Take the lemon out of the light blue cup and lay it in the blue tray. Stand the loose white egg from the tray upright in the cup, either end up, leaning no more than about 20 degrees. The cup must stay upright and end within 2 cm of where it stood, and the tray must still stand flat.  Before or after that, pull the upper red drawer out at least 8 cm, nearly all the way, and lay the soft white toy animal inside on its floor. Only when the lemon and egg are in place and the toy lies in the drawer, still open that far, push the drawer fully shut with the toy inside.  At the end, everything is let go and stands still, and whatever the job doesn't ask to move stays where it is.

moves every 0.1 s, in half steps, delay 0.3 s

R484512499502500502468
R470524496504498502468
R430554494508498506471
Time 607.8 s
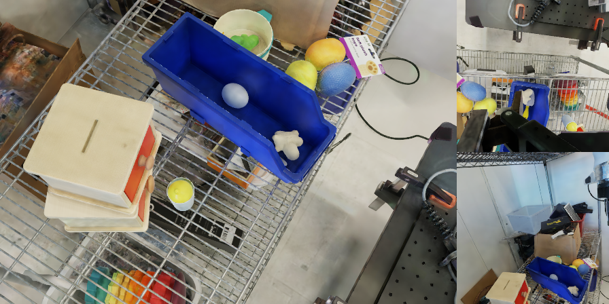C567 R570604321496598482459482411088e649515243

R394580490510498509481
R365602486511498511491
R351614486511498511500
R344618487513498513500
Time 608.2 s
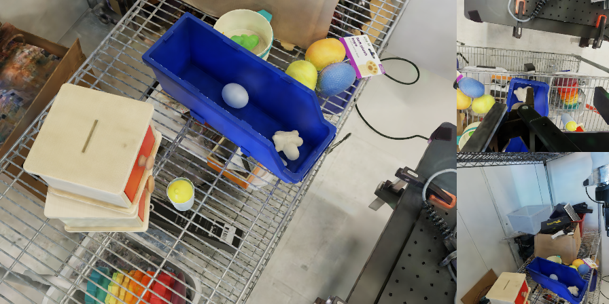C567 R566607321495599485460484410061e647515244

R344620489513500513500
R344618491513500513500
R344618491513500513500
R342616493513500513500
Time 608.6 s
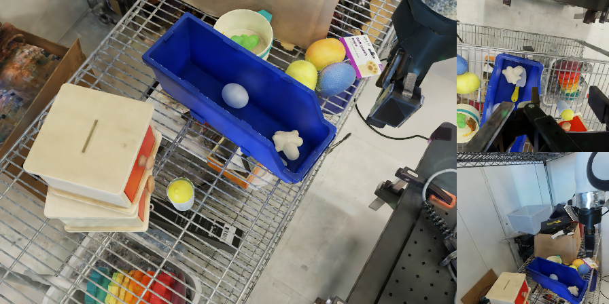C567 R545623317490599491464488407056e636515250

R338614497513498513500
R334614499513498515500
R332614501513498515500
R334614501511500515500
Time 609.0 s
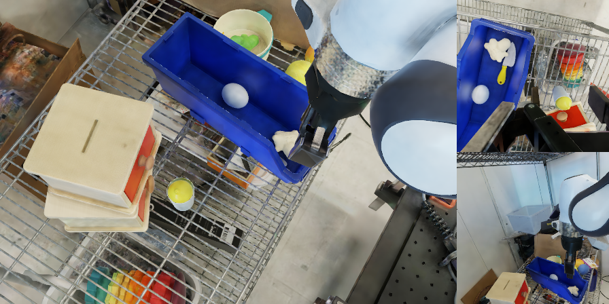C567 R525640314484599498467493406056e619517256

R338612501511500513500
R364590504509502511500
R389570508507502510500
R425538512506502508500
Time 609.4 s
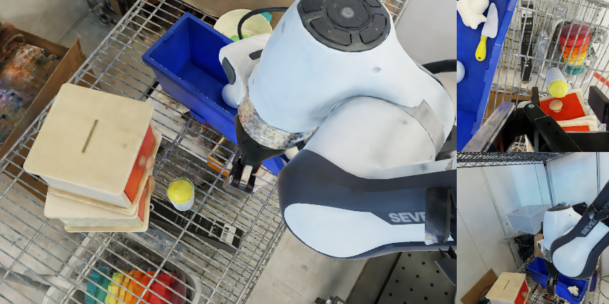C567 R504657312479598504470497405056e600525262

R453514515504502506500
R471498514502504504500
R479492511502504504500
R483492509
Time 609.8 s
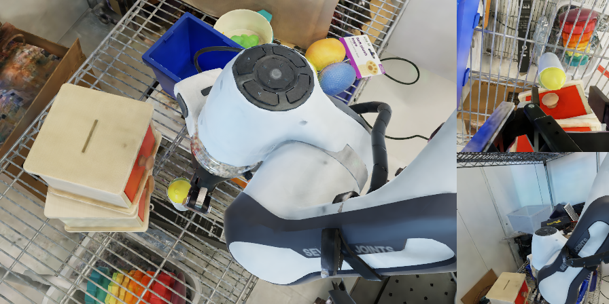C567 R490668311476597507471500404056e587534264

R488494507
R490496507
R492498506
R496502504
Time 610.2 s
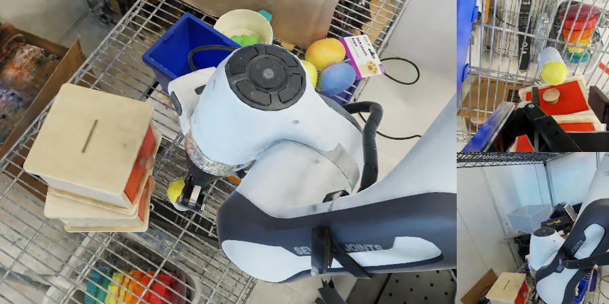C567 R488668312475596508471500404056e585536265

hold
hold
hold
hold
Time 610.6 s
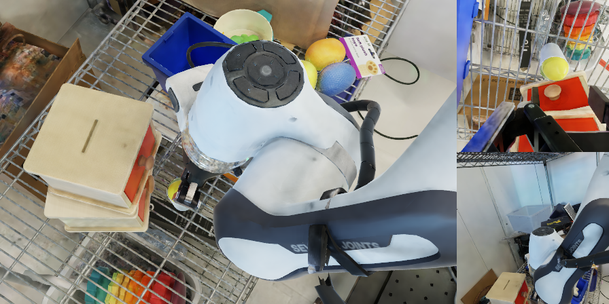C567 R487667312474596508470500405056e585536265

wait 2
R494512500498498496500
R488528501497496490500
R478562503493494482500
R470594504491492473500
R467606508493492476500
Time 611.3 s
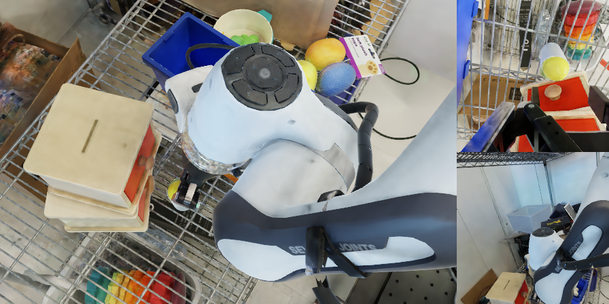C567 R487668312474596508470500405056e584537265

R469608512497494482500
R477586513499496488500
R487558511499496490500
R494528508500496492500
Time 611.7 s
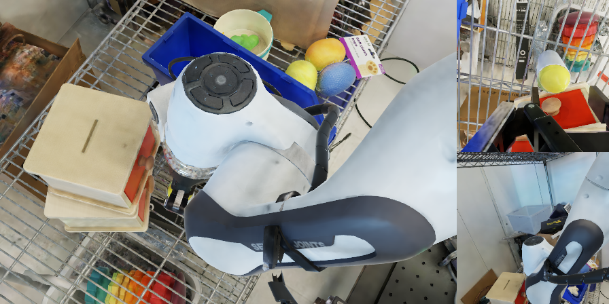C567 R483679312482598504472499404056e577544267

R498506506500498494500
R502496504500498494500
R506494502498498494500
R508496500498498494500
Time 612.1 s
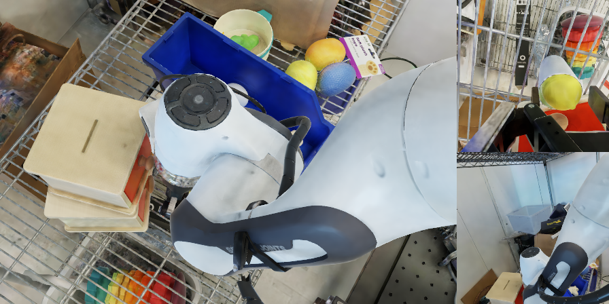C567 R481689313484599504472500404056e572553269

R510498501498498494500
R508496500498498494460
R506496502498500496460
R504496502498500498460
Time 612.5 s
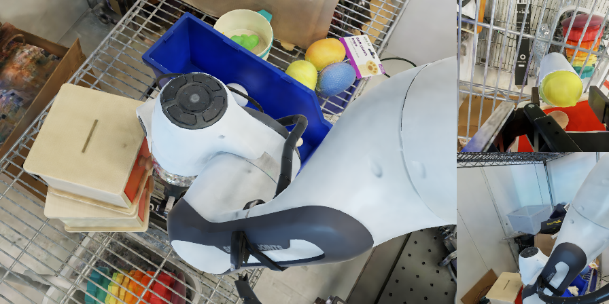C567 R480688313485599504473500404056e571553269

R504498498498500500460
R504500498500500500463
R504500496500500500463
R502500496500500500463
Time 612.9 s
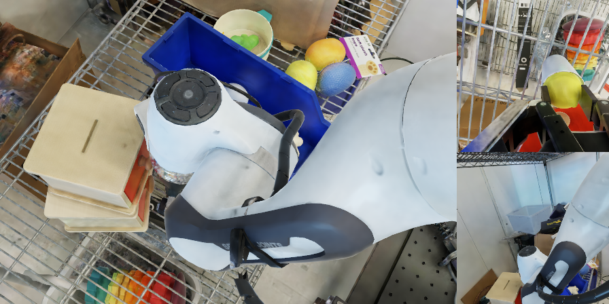C567 R481688314487599504473500404037e571553269

R502500496
R502500496
R502500496
R502500496
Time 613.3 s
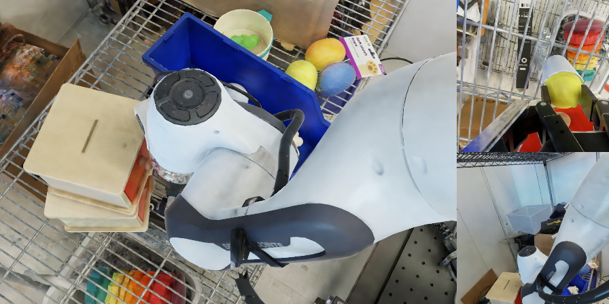C567 R481688314487599504473500404037e572553269

R502500498
R504500498
hold
hold
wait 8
